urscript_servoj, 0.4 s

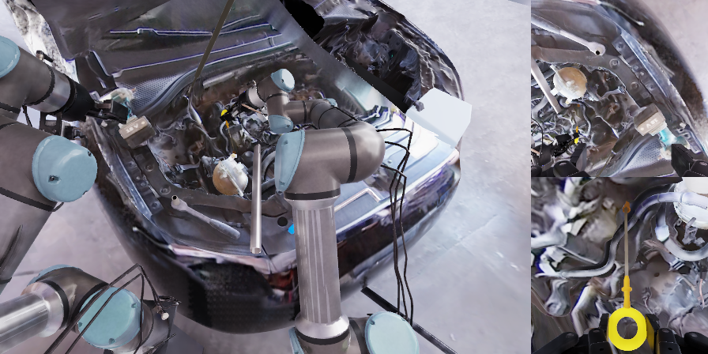R joints 102 -40 71 -144 -50 -46, 752 173 91, 16 69 -70, -93 34 12, 41. L joints 72 -127 112 -103 -81 -17, 372 363 425, 50 1 -86, -2 100 0, 88. Camera -101 -27 925, 57 3 -82, 8 -100 2
servoj([1.7788, -0.7016, 1.2357, -2.5101, -0.8694, -0.8101]) # right
rq_move(136) # right
servoj([1.2577, -2.2243, 1.9505, -1.8049, -1.4137, -0.2904]) # left
rq_move(0) # left

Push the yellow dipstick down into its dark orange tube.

servoj([1.8043, -0.6445, 1.2368, -2.4351, -1.0090, -0.8698]) # right
rq_move(252) # right
